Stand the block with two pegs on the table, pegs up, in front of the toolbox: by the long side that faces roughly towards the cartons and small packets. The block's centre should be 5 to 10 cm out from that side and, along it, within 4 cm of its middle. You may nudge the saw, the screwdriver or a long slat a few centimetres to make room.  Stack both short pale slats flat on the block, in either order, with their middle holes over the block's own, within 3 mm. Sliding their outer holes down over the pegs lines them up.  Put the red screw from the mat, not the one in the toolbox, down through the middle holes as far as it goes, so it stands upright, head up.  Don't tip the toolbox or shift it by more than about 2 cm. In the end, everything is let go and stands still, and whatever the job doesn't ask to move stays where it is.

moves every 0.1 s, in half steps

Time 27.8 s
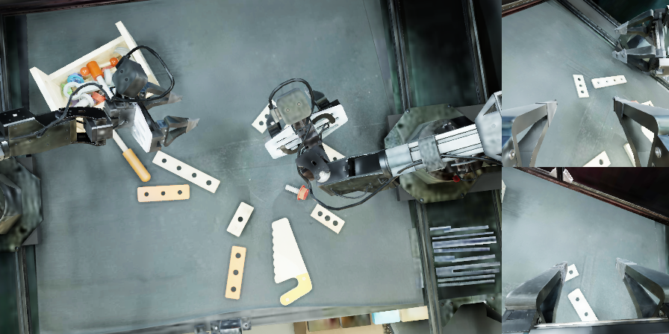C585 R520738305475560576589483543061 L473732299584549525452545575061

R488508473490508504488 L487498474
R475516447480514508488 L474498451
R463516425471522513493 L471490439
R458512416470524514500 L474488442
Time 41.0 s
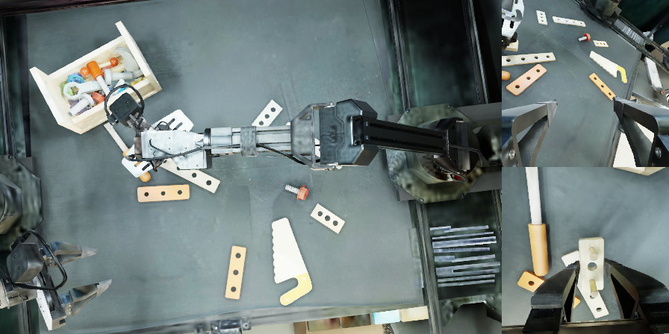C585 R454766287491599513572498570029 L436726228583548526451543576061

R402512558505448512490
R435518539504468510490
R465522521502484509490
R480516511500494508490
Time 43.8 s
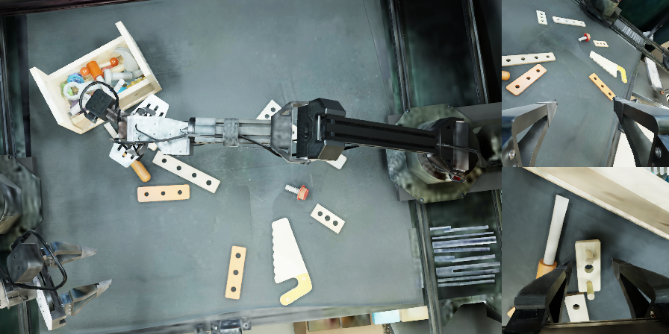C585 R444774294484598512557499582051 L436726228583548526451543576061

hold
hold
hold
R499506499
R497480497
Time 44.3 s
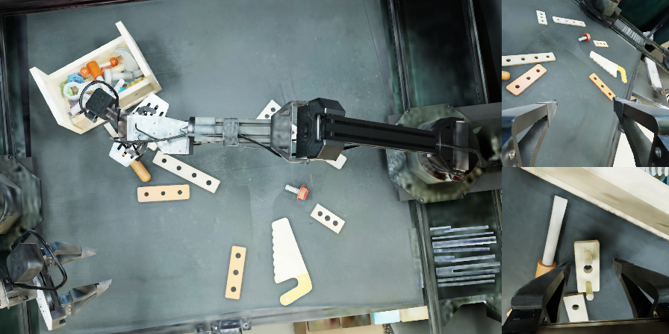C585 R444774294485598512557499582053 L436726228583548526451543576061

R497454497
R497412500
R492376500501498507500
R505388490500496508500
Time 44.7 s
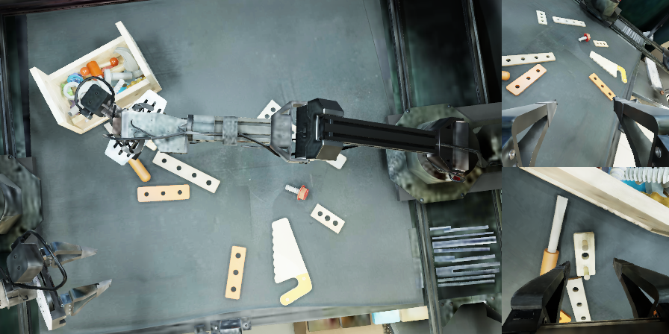C585 R445765294488599512558498582054 L436726228583548526451543576061

R523416484500496508500
R543430473501496510492
R557432464501496513492
R554444464502498511495
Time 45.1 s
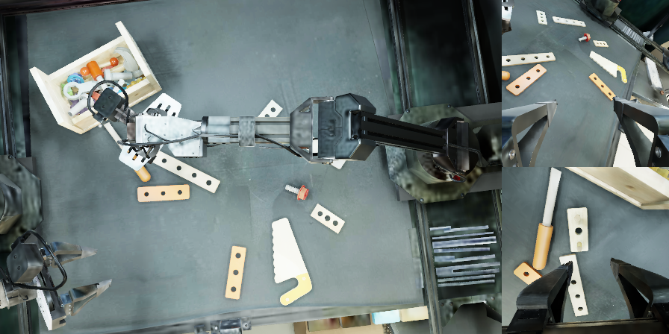C585 R454759290488599511557497582047 L436726228583548526451543576061

R557452464501498510500
R562460464501498510500
R568460464501498510500
R543462473501498510500
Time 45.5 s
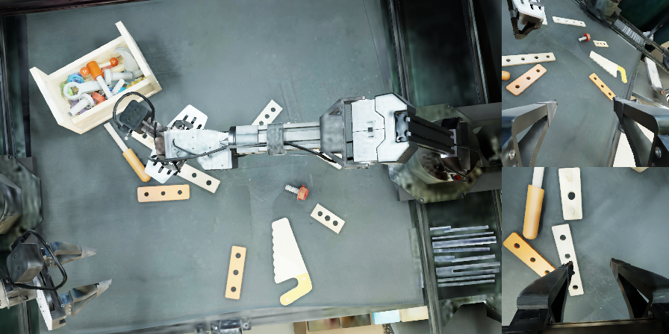C585 R466758284488599512557497582046 L436726228583548526451543576061

R543466473500498508500
R554470470500498508500
R565472464500498508500
R544470471501498510500
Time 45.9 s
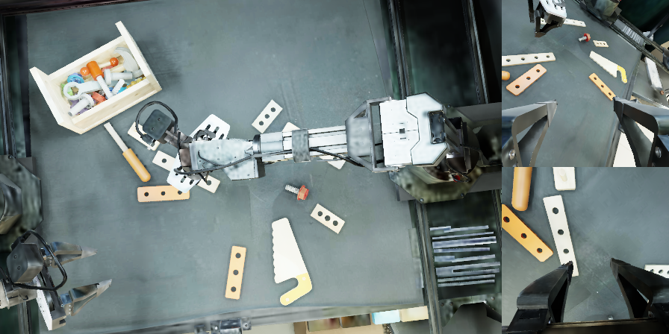C585 R477757279487598512557498582046 L436726228583548526451543576061

R545476472501498507500
R553480472501498507500
R565480464500498508500
R545478472500496508500
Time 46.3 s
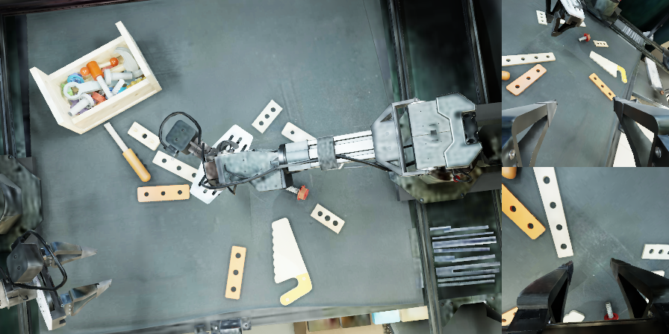C585 R487756274487598512557497582046 L436726228583548526451543576061

R545482472500496506500
R555486471500498506500
R567488463500498506500
R545486472500498508500
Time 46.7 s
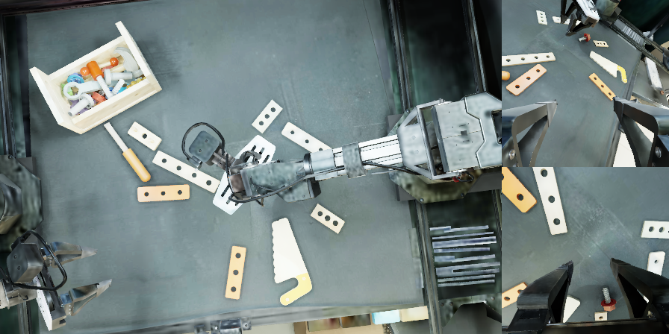C585 R497756269487598512557497582046 L436726228583548526451543576061

R546490473500498506500
R556494472
R568494464
R546492473500496506500
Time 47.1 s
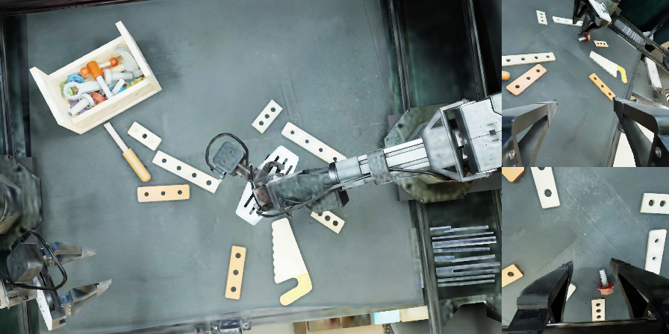C585 R508757265486598513557497582046 L436726228583548526451543576061

R546496473500496506500
R556500472
R568502462
R546498471
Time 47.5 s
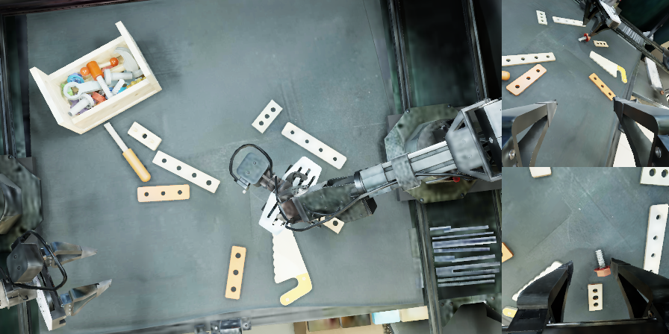C585 R518757260485598513557498582046 L436726228583548526451543576061

R549502474
R558506474
R569508463
R548504472
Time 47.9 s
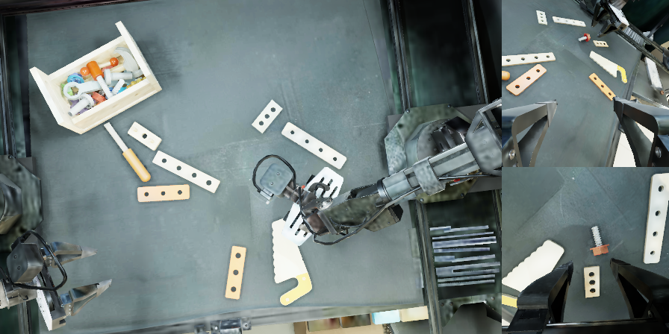C585 R528759255485598513557498582046 L436726228583548526451543576061

R548510475
R558514474
R564516466
R546512473
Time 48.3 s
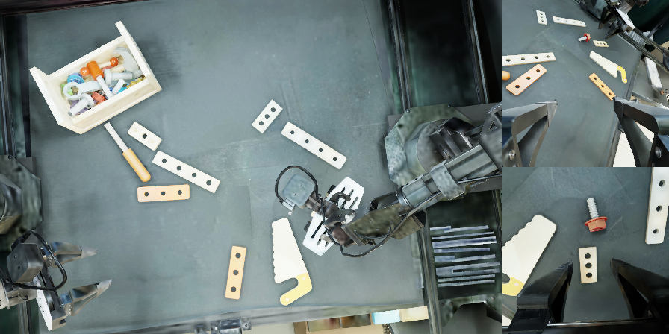C585 R538761251484598513557498582046 L436726228583548526451543576061

R532522484
R520530492
R516532491
R514532492
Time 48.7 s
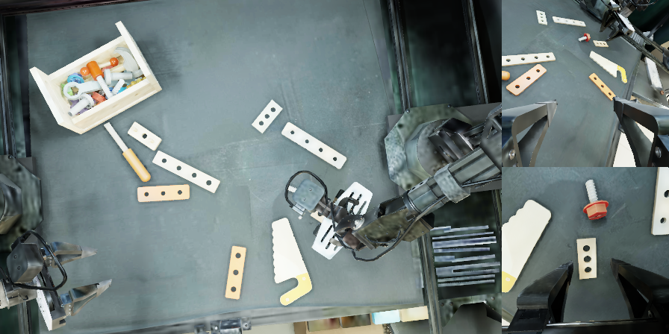C585 R541765249483598513557499582046 L436726228583548526451543576061

R512524495
R509522498
R503522500
R501522501
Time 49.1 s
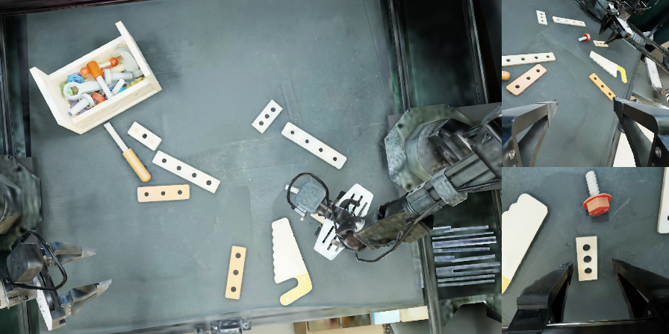C585 R542768248483598513557499582046 L436726228583548526451543576061

R503522500
R503520500
R503520500
R503514500
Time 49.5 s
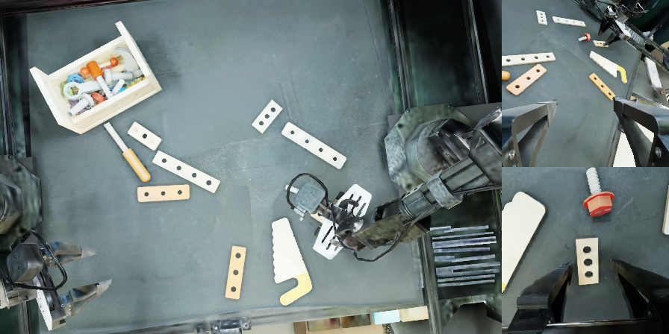C585 R542771248483598513557499582046 L436726228583548526451543576061

R503508500
R504506502
R503506500
R503506500
R503506500
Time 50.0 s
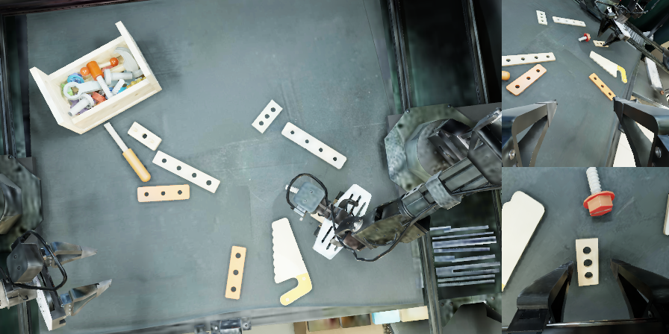C585 R542771248483598513557499582046 L436726228583548526451543576061

R501504501
hold
hold
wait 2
R502504496
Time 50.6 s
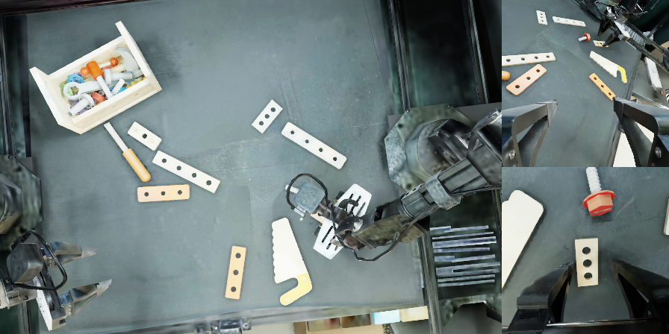C585 R542772248483598513556499583046 L436726228583548526451543576061

R503506492500498497500
R505506490
R502506493
R497508494
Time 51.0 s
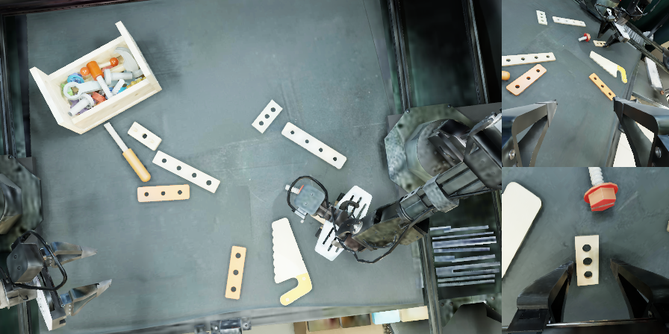C585 R543773248485598513555497583046 L436726228583548526451543576061

R497508497
R499506499
R500500500
hold
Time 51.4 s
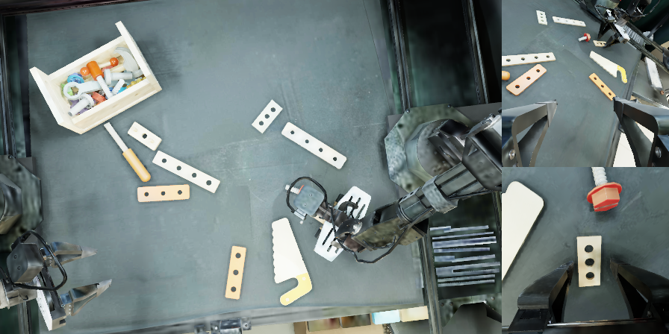C585 R543774247484598513555498583046 L436726228583548526451543576061

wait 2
R501502501
R500504500
R500504500500500500460
R501504501501500499460
R503502503501500499468
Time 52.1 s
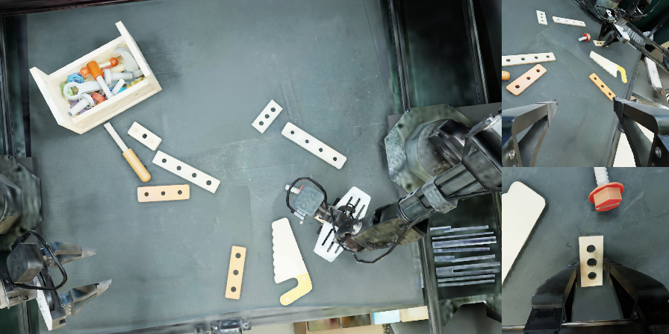C585 R543774247484598512555499583028 L436726228583548526451543576061

R504502504501500499473
R504502504501500499473
R503502503501500499473
R503502503
hold
R503502503
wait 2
R503502503
R503502503
hold
R503502503
R501482501
R501464501
R480440505
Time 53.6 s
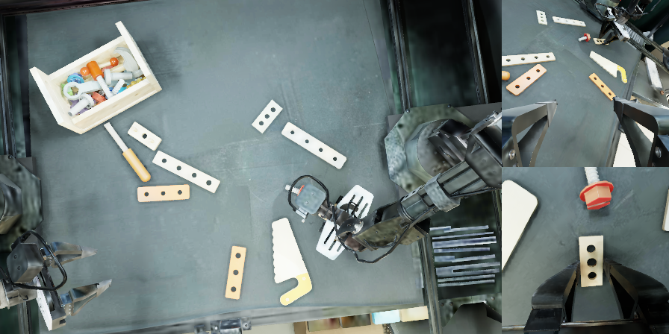C585 R544771248486598514555495583028 L436726228583548526451543576061

R460422507
R434434517
R420450525497502506490
R413462529497502506490
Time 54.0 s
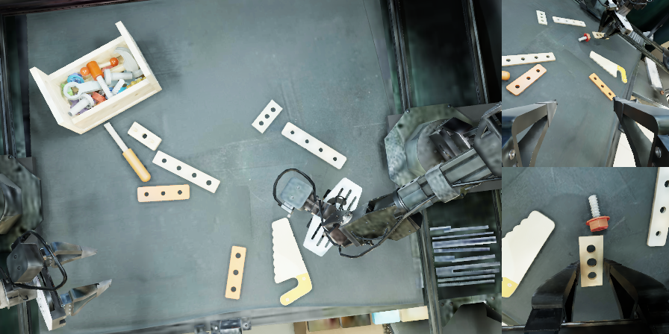C585 R535763252486598514554496584028 L436726228583548526451543576061

R436474519497502506490
R433478519497502506490
R427478521
R413476529
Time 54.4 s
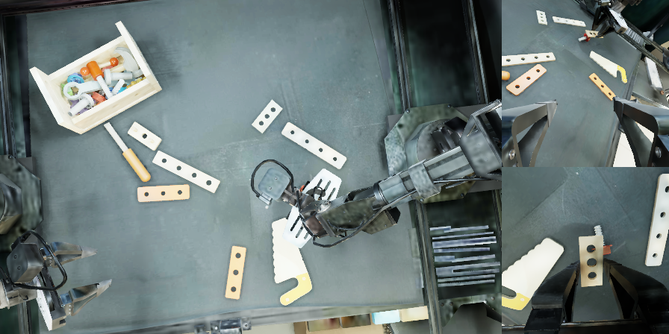C585 R525761256486598514554496584028 L436726228583548526451543576061

R434480523
R433480521
R424478524
R411478533
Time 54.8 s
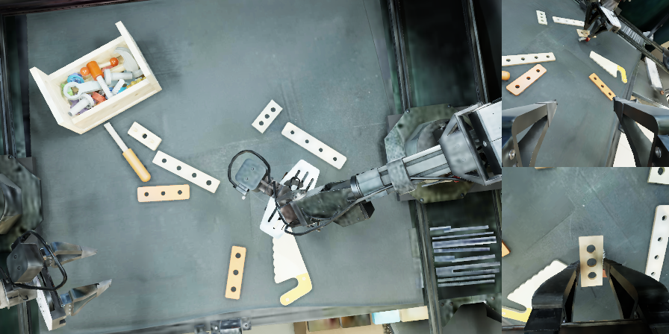C585 R515759260487598513554496584028 L436726228583548526451543576061

R432480527497504506490
R432480527497504506490
R421478527
R409476535
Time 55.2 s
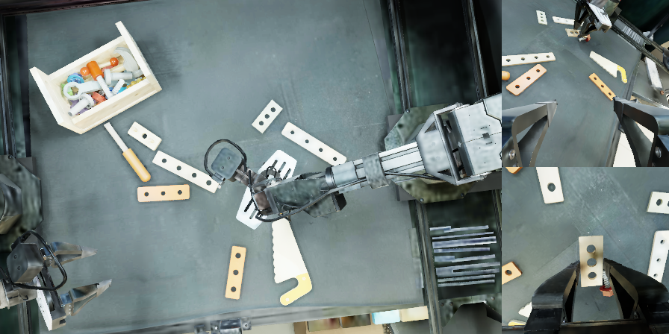C585 R505759265487598513555496584028 L436726228583548526451543576061

R432478527498502507490
R431478526498500507490
R422478528500500506490
R409476535500500506490
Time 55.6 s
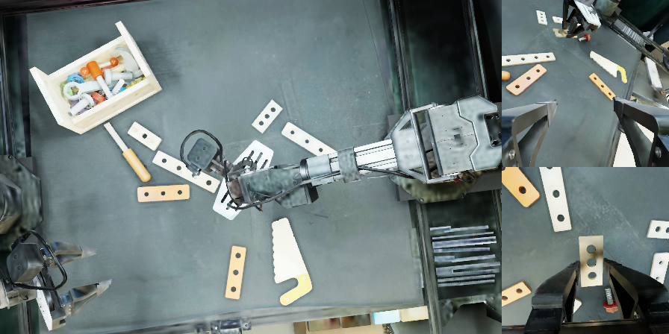C585 R494758269488598513555496584028 L436726228583548526451543576061

R432478530498502507490
R431476531500502508490
R422476531498500507490
R411474539498500507490
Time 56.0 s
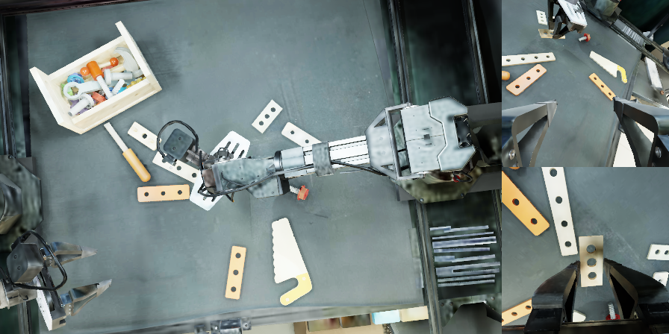C585 R484758273488599512554496584028 L436726228583548526451543576061

R432474533500502508490
R432474533500502508490
R421472532500500508490
R409472538498502510490
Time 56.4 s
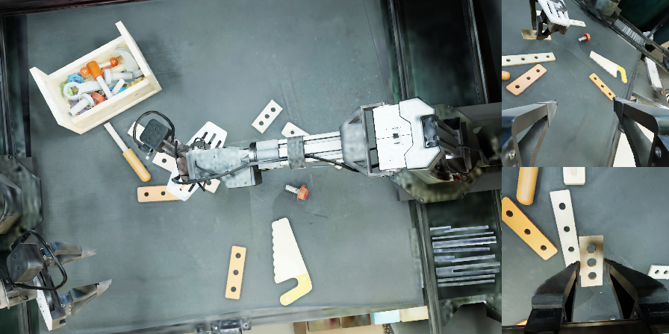C585 R473759278489599512555496584028 L436726228583548526451543576061

R434472534500502508490
R433474537500502508490
R424472535500500508490
R414472539500502508490
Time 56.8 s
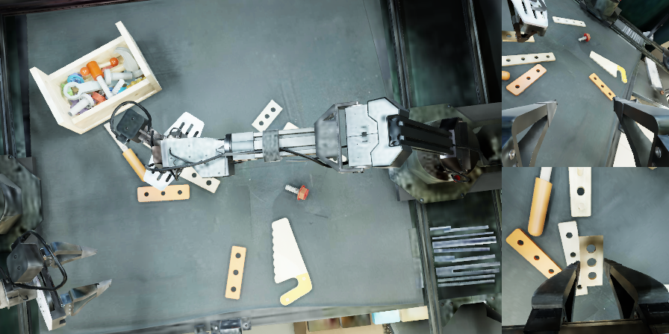C585 R463760282489599512555496584028 L436726228583548526451543576061

R434470534500502508490
R441472533501502510490
R442472529500500511490
R444472528500500511490
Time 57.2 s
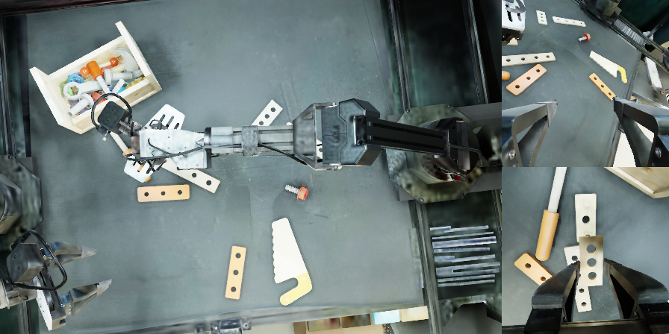C585 R454762286489599512555496583028 L436726228583548526451543576061

R451470529500502511490
R458468525501502510490
R470464520501500510490
R475468515501500510490
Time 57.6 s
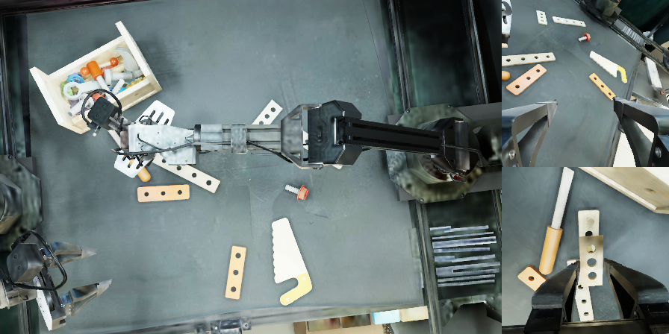C585 R450763288490599512555496583028 L436726228583548526451543576061

R480472513500500511490
R480474516500502511490
R480474516500502511490
R481478515501500510490
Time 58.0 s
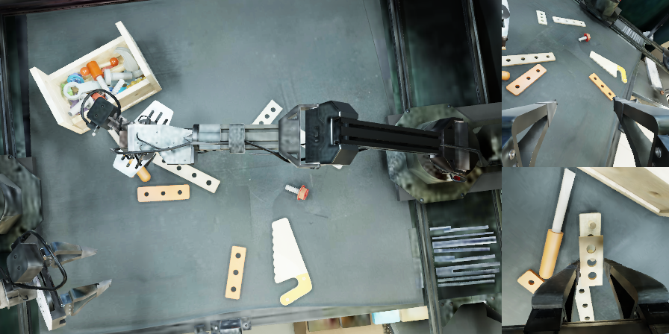C585 R449765288489599512555496583028 L436726228583548526451543576061

R482478516501500510490
R482478513501500510490
R485476514500502508490
R485476516500502508490
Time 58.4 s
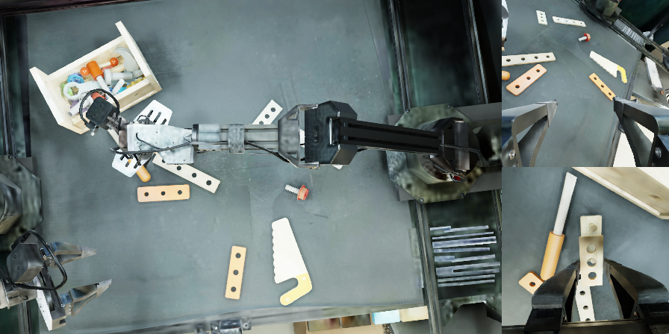C585 R448765289488599512555497583028 L436726228583548526451543576061

R488476514501502507490
R488472514501500507490
R485462511501500510490
R488466508500500508490
